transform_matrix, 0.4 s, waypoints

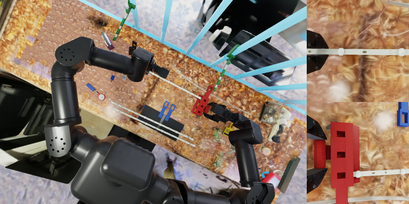R 422 -308 15, -3 35 -94, 100 7 0, 56. L 434 160 26, 1 1 -100, -100 -7 -1, 11. Camera 295 32 996, -1 -1 -100, 52 -86 0
right matrix: -0.068 0.997 -0.029 0.422 0.935 0.074 0.348 -0.308 0.349 -0.004 -0.937 0.015; gripper: 0.056
left matrix: 0.070 -0.998 0.005 0.434 -0.997 -0.070 0.013 0.160 -0.013 -0.006 -1.000 0.026; gripper: 0.011

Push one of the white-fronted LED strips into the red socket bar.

right matrix: -0.070 0.997 -0.029 0.422 0.934 0.076 0.349 -0.308 0.350 -0.003 -0.937 0.016; gripper: 0.014
left matrix: 0.070 -0.998 0.003 0.434 -0.998 -0.070 0.002 0.155 -0.002 -0.003 -1.000 0.025; gripper: 0.000
